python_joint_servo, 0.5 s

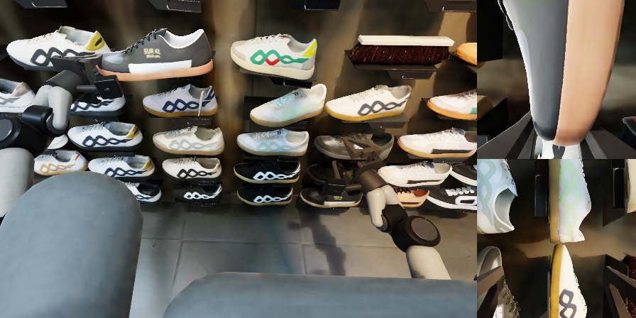R joints 30 23 14 -126 -70 -27 -3, 516 -198 173, 93 37 -1, 0 0 100, 88. L joints 4 44 31 -107 -32 -28 -20, 602 404 366, 97 -25 1, 0 -4 -100, 33. Torso joints 436. Base. Camera 65 63 622, 68 2 -73, 3 -100 0
right.servo_j([0.518, 0.395, 0.236, -2.191, -1.221, -0.469, -0.059])
right.gripper.move(0.088)
left.servo_j([0.078, 0.764, 0.546, -1.862, -0.553, -0.491, -0.356])
left.gripper.move(0.033)
torso.move(0.436)
base.move(0.000, 0.000, 0.000)

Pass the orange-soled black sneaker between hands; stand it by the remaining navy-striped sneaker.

right.gripper.move(0.089)
left.servo_j([-0.020, 0.749, 0.457, -1.706, -0.571, -0.512, -0.289])
left.gripper.move(0.015)
